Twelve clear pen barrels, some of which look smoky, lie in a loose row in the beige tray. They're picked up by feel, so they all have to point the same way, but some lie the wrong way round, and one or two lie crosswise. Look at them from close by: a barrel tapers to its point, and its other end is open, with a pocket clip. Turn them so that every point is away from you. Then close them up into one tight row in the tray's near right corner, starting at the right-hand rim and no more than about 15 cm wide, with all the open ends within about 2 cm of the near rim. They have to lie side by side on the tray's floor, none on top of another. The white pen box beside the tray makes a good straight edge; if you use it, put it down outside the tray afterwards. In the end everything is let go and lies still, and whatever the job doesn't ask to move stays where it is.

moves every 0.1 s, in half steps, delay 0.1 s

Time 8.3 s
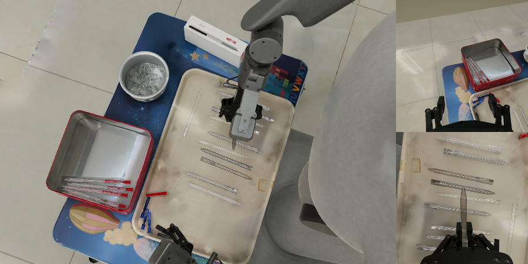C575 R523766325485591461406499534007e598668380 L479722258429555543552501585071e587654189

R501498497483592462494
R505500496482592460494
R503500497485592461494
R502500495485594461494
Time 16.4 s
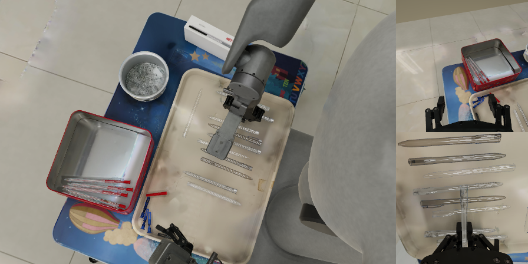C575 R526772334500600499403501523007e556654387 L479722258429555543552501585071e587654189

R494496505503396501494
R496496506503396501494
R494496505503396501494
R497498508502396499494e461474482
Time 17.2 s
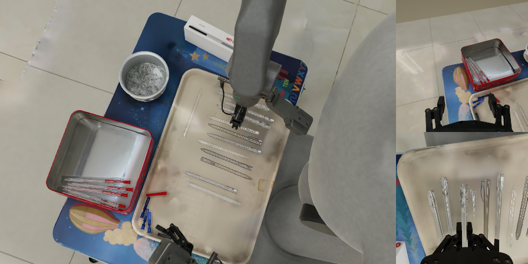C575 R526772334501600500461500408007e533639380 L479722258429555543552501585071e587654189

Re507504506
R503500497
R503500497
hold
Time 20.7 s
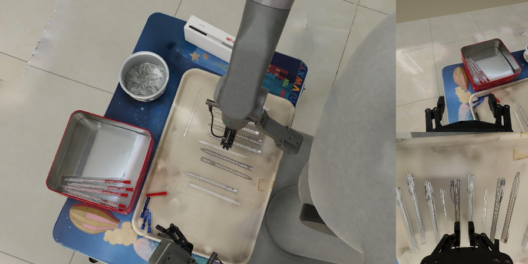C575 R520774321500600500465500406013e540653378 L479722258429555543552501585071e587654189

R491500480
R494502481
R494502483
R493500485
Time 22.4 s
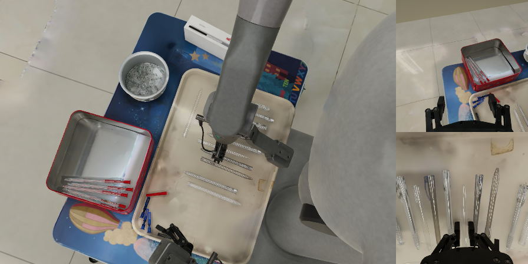C575 R516777316500600500465500406013e537656372 L479722258429555543552501585071e587654189

R502514499
R503510501
R502506499
R502502499500498500488
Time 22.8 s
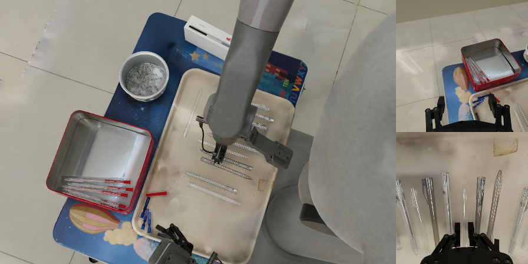C575 R516778316500600500465500406012e537657371 L479722258429555543552501585071e587654189

R501500497500498500488
R501500497500498500493
R501500497500500500494
R500500500500500500494
R500488500
R500476500
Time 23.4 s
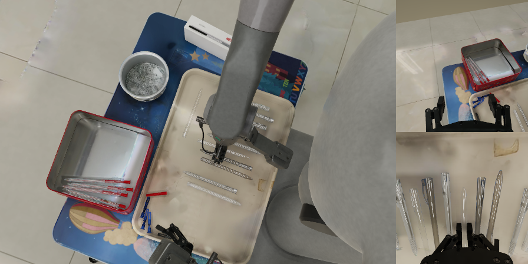C575 R517778316500600500466500406007e538656373 L479722258429555543552501585071e587654189

R496460500485500507494
R493450499468500512494
R497468508477546504494
R497488508491590491494
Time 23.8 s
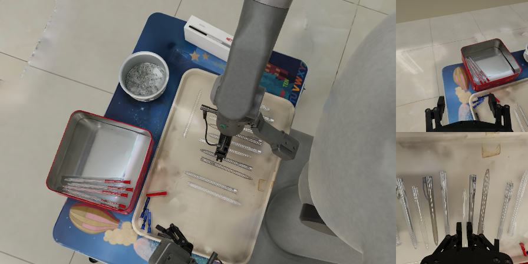C575 R516771315496599487460487409007e542653379 L479722258429555543552501585071e587654189

R503498497493602485494
R505502496493604485494e569550502
R505502496493604485494e575554495
R508502494493604484494
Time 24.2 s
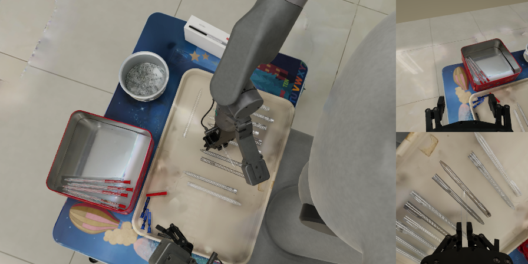C575 R515770316495599487405491471007e556661381 L479722258429555543552501585071e587654189

R505500496493604485494
R505502496494604487494
R507502497493604485494
R507502492491604484494
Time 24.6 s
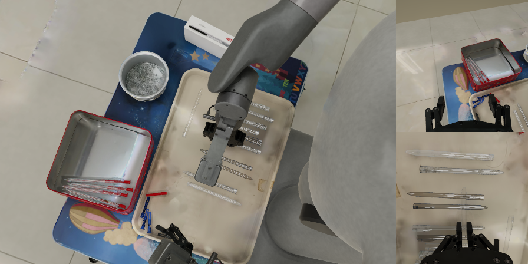C575 R515770317494599488412501547007e571672375 L479722258429555543552501585071e587654189

R507502490492604486494
R511504491491606484494
R512504492491606484494
R501500508496622482494
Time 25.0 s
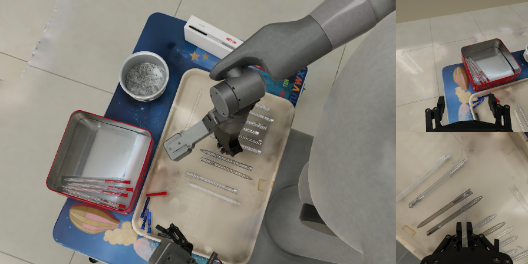C575 R515770315492599486458510590007e587681358 L479722258429555543552501585071e587654189

R512502503492638477494e578536322
R526506499488646473493e569522298
R534516502504602474493e531510344
R534522498520548476493e492504409
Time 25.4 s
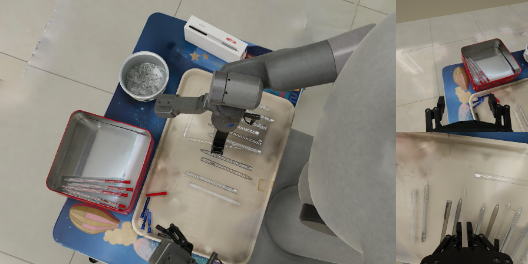C575 R515770317494600492532509594007e594686338 L479722258429555543552501585071e587654189

R509514491518510487493
R495504494508500499493
R495498498
hold
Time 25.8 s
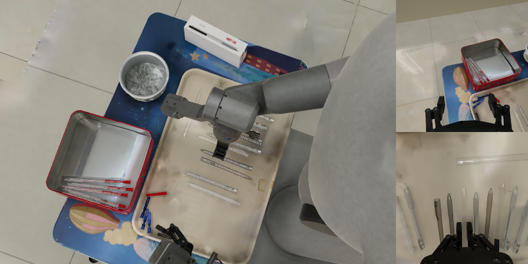C575 R516772316499600500537500593007e593686329 L479722258429555543552501585071e587654189

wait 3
R501506497
R503512497
R504512500
R501510502e490502535
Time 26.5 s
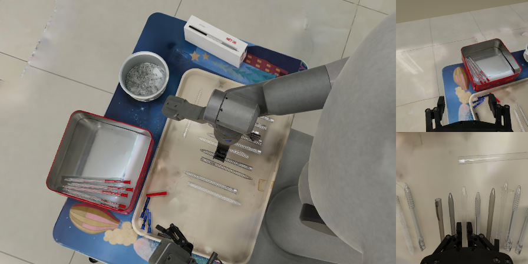C575 R517774315499600500537500593007e593686331 L479722258429555543552501585071e587654189

R500512500e486502541
R500512509
R499512503
R496514502
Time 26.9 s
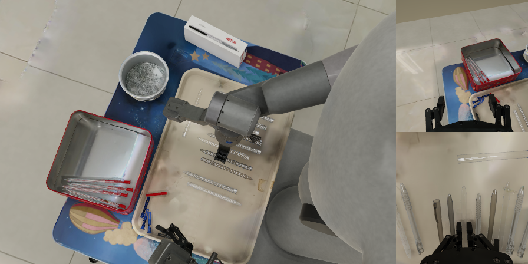C575 R518776315499600500537501593007e591686336 L479722258429555543552501585071e587654189

R497510503e487500521
R497508503e487500525
R497508508
R499506503502498499514
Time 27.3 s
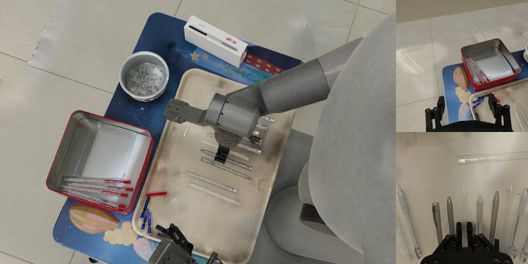C575 R517778315499600500537500593007e590686338 L479722258429555543552501585071e587654189

R498504501500500500505
hold
hold
hold
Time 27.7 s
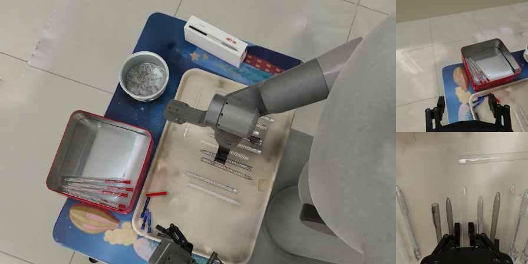C575 R518778315500600500537500593012e590686338 L479722258429555543552501585071e587654189

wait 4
R500488500
R500476500
R483476521500484500500
R466482542499470498500
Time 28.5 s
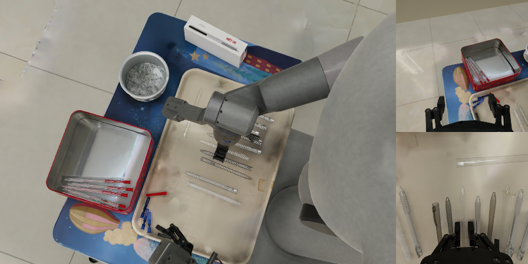C575 R516775316500600499533501595012e589686340 L479722258429555543552501585071e587654189

R464486542501478502500
R463494541501478502500e456490564
R465500544500474500500e447484577
R456500559505476502500
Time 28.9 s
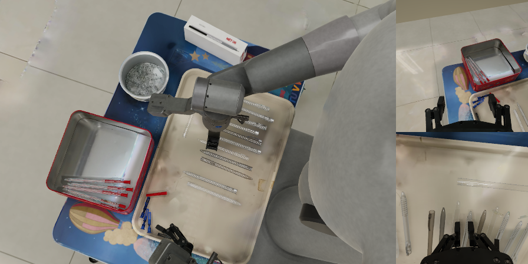C575 R509774325500600499515501599012e582685349 L479722258429555543552501585071e587654189

R475500531503484501500
R482500523502488499500
R484500523501486497500e462478548
R481498526502488499500e458474554
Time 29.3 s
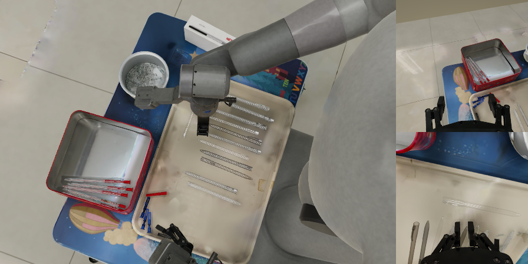C575 R504774330500600498505502600012e575682358 L479722258429555543552501585071e587654189

R480498529503488503500
R488500516501492502500
R491500515502494499500
R492500512501492497500e471478528
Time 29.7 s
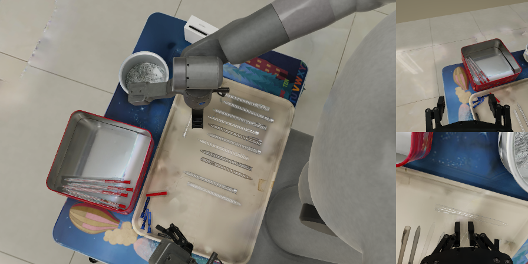C575 R501774335499600500499500600012e569678365 L479722258429555543552501585071e587654189

R492500510500492500500e467474534
R487500521503492501500
R494500511
R498500505500452500500
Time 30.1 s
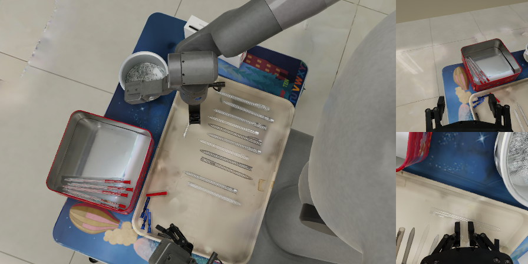C575 R499774337499600500495500600012e562673371 L479722258429555543552501585071e587654189

R503502501500408500500e423430559
R500498511504392500500e399406558
R495494518505390502500
R498494514504390500500
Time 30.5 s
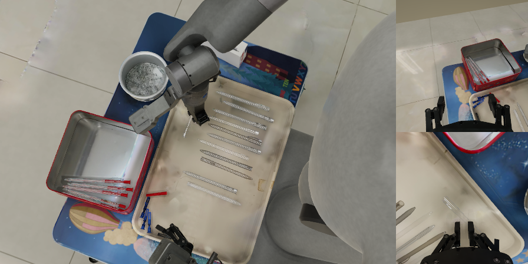C575 R500774335499600498438502578012e551663377 L479722258429555543552501585071e587654189

R499496512504392500500
R499496507504440500500
R500498509504486500500
hold
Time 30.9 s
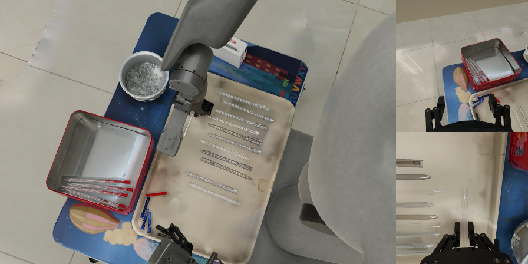C575 R499774337500600500406500533012e538650378 L479722258429555543552501585071e587654189

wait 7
R501500506
R499500513
R499504512
R497508508
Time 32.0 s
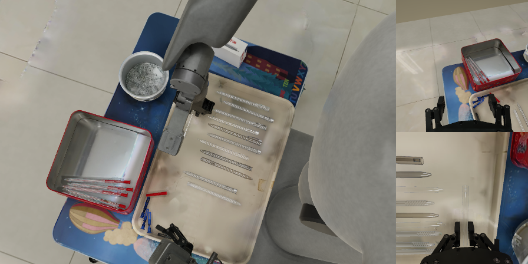C575 R499774338500600500405500532012e538650378 L479722258429555543552501585071e587654189

R499514503
R504518498
R504516500
R503514501
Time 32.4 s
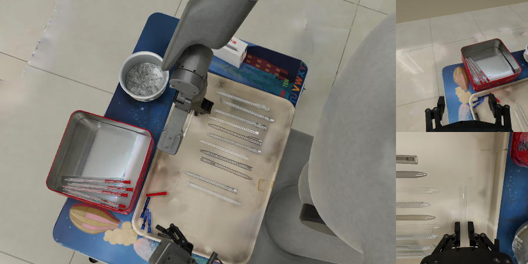C575 R499777338500600500405500532012e538651377 L479722258429555543552501585071e587654189

R501510502
R502506499
R500504500500500500488
R500502500500500500488
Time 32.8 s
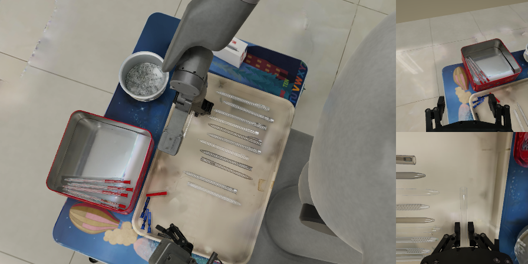C575 R499778338500600500405500533009e538652377 L479722258429555543552501585071e587654189

R501502502500500500494
R501502502500500500494
R500502500500500500494
R501480502
R503460501
R506468475500488500494
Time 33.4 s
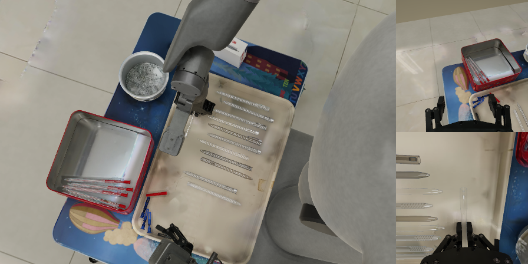C575 R500776338500600500405500532007e538651377 L479722258429555543552501585071e587654189

R515486445498476501494
R523496439497474499494
R525496443500474500494
R523496439500474500494
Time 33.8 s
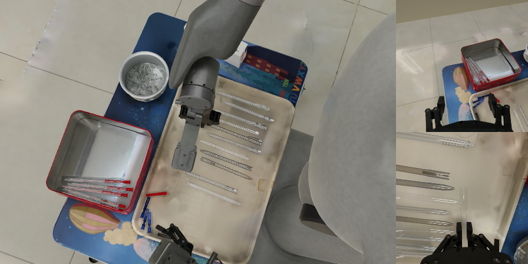C575 R504773328500600500401500515007e535650375 L479722258429555543552501585071e587654189

R523496439500476500494
R522496442500474500494
R521496440500474500494e487512471
R521496444500476500494e490512472
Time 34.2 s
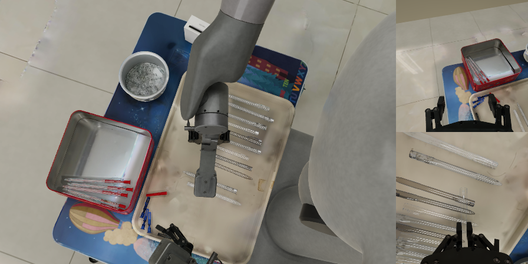C575 R508772317500600500400500499007e531650370 L479722258429555543552501585071e587654189

R517500464499488498494
R514500472499490498494
R513500475500488500494
R514500472500488500494
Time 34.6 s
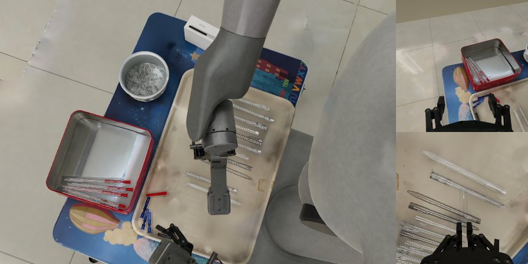C575 R511772308500600499401500487007e529652366 L479722258429555543552501585071e587654189

R512500477500490500494
R509500481500492500494
R509500485500494500494
R509500485499494498494
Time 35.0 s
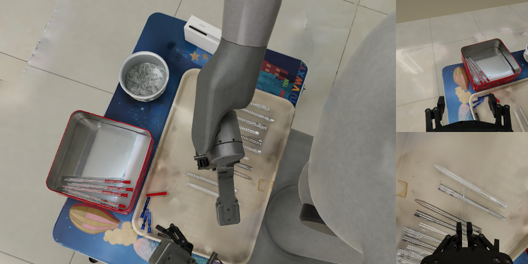C575 R513772304499600500402499481007e528652363 L479722258429555543552501585071e587654189

R510502487499494498494
R505500487500494500494e506512495
R503500492e507512497
R506502493499464498494
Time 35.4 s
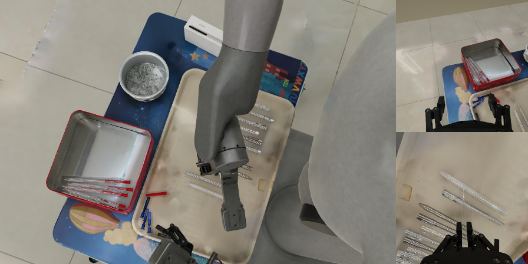C575 R514772301500600499403500477007e526651360 L479722258429555543552501585071e587654189

R502500499500426500494
R493498508503414503494
R492498510503414501494e482478484
R493498508503414501494e493490494
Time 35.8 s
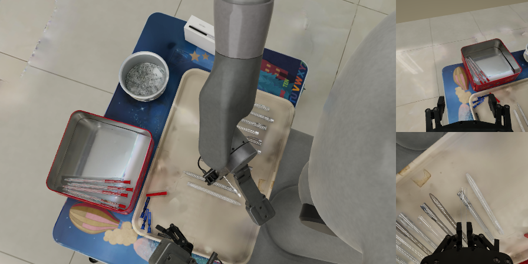C575 R514771300500600499434500425007e521646355 L479722258429555543552501585071e587654189

R498502505502420499494
R499500503502454499494
R492498506501490502494e501498502
R495500504e506506508
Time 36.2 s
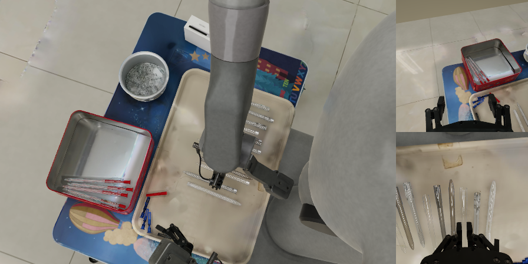C575 R514772301500600500464500407007e519644353 L479722258429555543552501585071e587654189

hold
hold
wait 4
R497506499
R497510499
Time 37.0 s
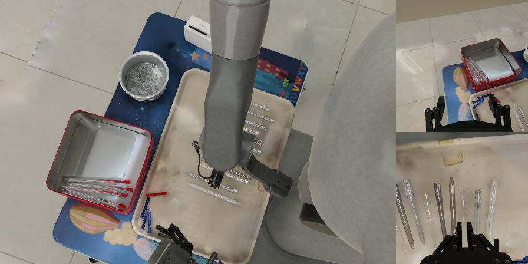C575 R514772301501600500463500407007e520645354 L479722258429555543552501585071e587654189

R495510498
R497512497e523534516
R495514498e530540522
R504514498
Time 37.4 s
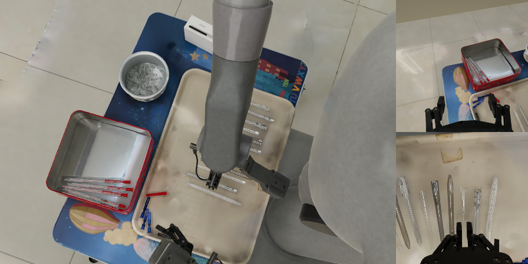C575 R513774301500600500464500407007e522648355 L479722258429555543552501585071e587654189

R501512497
R498514501
R499510498e525532513
R500510500e532534517
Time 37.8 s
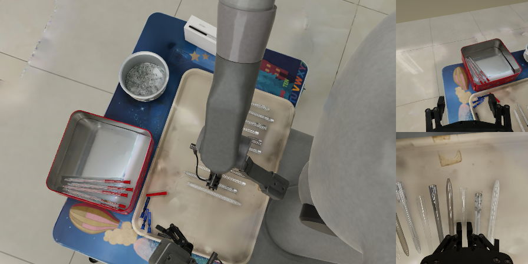C575 R512776301499600500465500406007e525652356 L479722258429555543552501585071e587654189

R506512499
R500508500500500500514
R498504501500500500506
Re513512505
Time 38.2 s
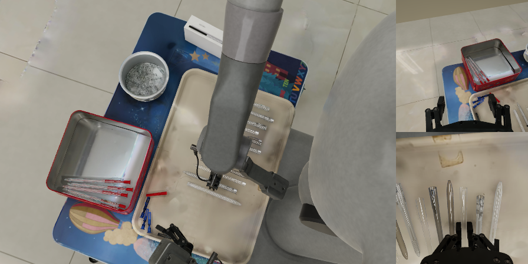C575 R513778301500600500463500407014e528656358 L479722258429555543552501585071e587654189

Re511512506
hold
hold
hold
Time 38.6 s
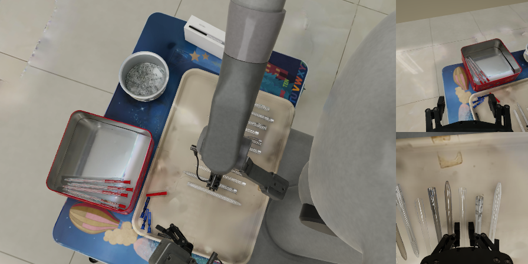C575 R513778301500600500464500407013e530657359 L479722258429555543552501585071e587654189

R498488501
R500476500
R502480505
R508488512
R508494514501502502500e513504520
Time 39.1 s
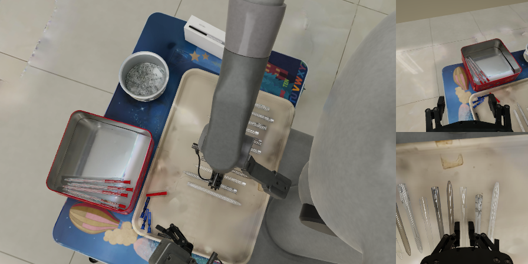C575 R515775301501600499463500407013e530656361 L479722258429555543552501585071e587654189

R508496512e514506518
R514498507
R512496508500502500500
R511496510
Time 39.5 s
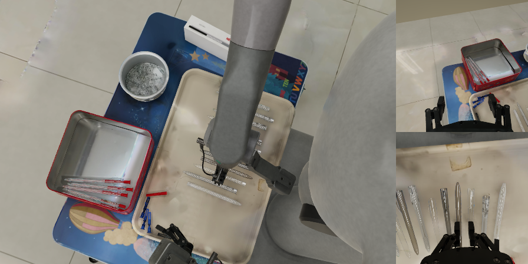C575 R517774304500600500462500408013e532656364 L479722258429555543552501585071e587654189

R506498508
R500500504
hold
hold
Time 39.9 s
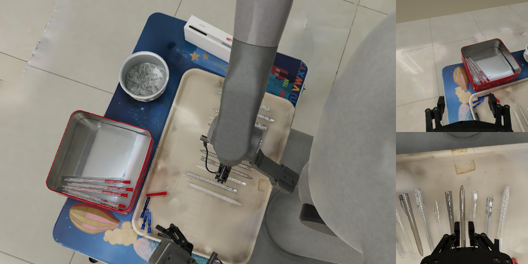C575 R518774304500600500462500408013e532656365 L479722258429555543552501585071e587654189

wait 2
R495504504
R495510504500496500500
R498516501
R502518499
R505516498
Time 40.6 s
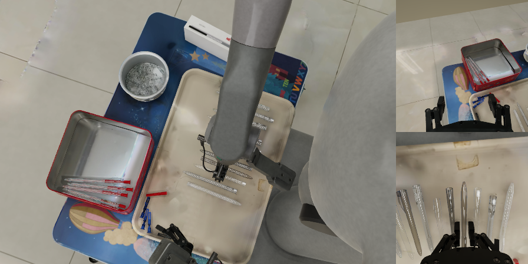C575 R516776305500600500463500407013e532657364 L479722258429555543552501585071e587654189

R505514498
R505510498
R505506498
R503502497500500500487
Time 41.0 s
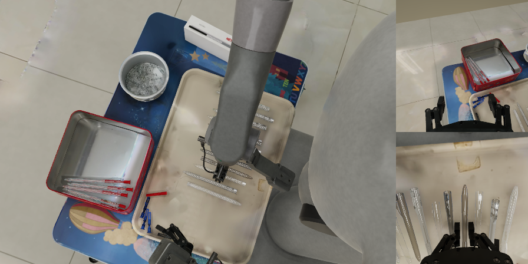C575 R517778305500600500463500407012e532658363 L479722258429555543552501585071e587654189

R503502497500500500487e508508503
R504502498499500498493e508508503
R505502498499502498493
R504500500500502500494
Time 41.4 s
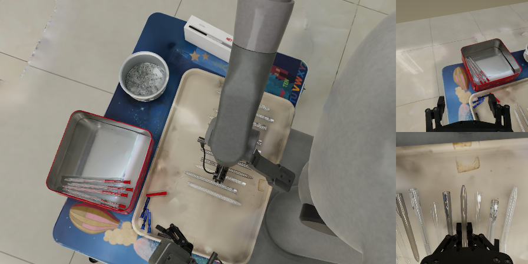C575 R516778305500600500463500407007e533658363 L479722258429555543552501585071e587654189

R504488500
R504476500
R498470496483500506494
R497470497468500512494
